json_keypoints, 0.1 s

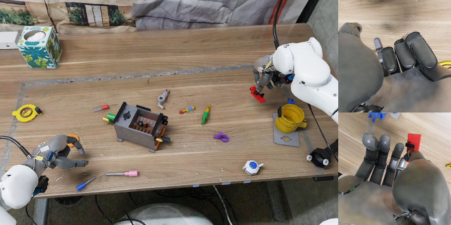R 589 -346 133, -5 32 -95, 94 -30 -15, 12, tips -75 152 231, -75 175 228, -92 134 186, -105 129 162, -107 127 139. L 395 230 69, -3 -38 -92, 87 44 -21, 30, tips -72 141 219, -71 183 220, -36 153 135, -15 153 131, 1 157 123. Camera 23 -17 876, 55 -3 -84, -5 -100 0
{"right": {"points": [595.4, -384.8, 246.6, 574.1, -341.4, 135.6, 604.6, -351.1, 130.6], "thumb": [-75.2, 152.0, 230.7], "index": [-75.1, 174.5, 228.2], "middle": [-91.8, 133.9, 185.8], "ring": [-105.1, 129.3, 162.5], "little": [-107.3, 127.3, 138.9]}, "left": {"points": [399.1, 275.1, 179.9, 416.9, 240.7, 63.6, 373.1, 218.7, 74.2], "thumb": [-72.1, 140.7, 219.1], "index": [-70.9, 183.3, 219.8], "middle": [-35.6, 153.0, 135.0], "ring": [-15.1, 153.5, 130.7], "little": [1.2, 157.3, 123.1]}}

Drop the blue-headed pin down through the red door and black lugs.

{"right": {"points": [582.8, -370.8, 265.4, 566.9, -332.5, 152.3, 586.3, -336.4, 150.0], "ring": [-105.0, 129.3, 162.4]}, "left": {"points": [363.7, 277.1, 180.0, 388.9, 251.5, 62.9, 347.7, 225.9, 69.9], "index": [-70.8, 182.9, 219.7], "middle": [-35.6, 153.1, 134.9], "little": [1.2, 157.2, 123.2]}}
